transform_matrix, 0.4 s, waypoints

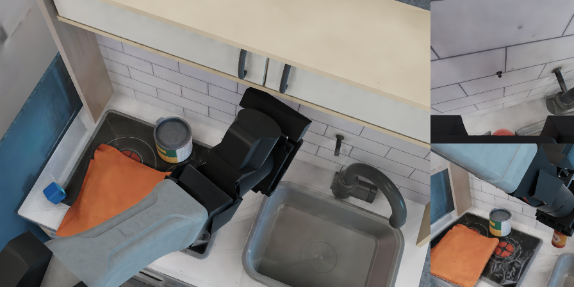R 465 -149 74, 77 -21 -60, -26 -97 0, 30. Camera 116 -203 845, 40 17 -90, 38 -92 0
matrix: 0.581 -0.258 0.772 0.465 -0.153 -0.966 -0.209 -0.149 0.800 0.003 -0.600 0.074; gripper: 0.030

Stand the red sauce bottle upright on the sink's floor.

matrix: 0.600 -0.179 0.780 0.382 -0.112 -0.984 -0.139 -0.230 0.792 -0.004 -0.610 0.061; gripper: 0.020
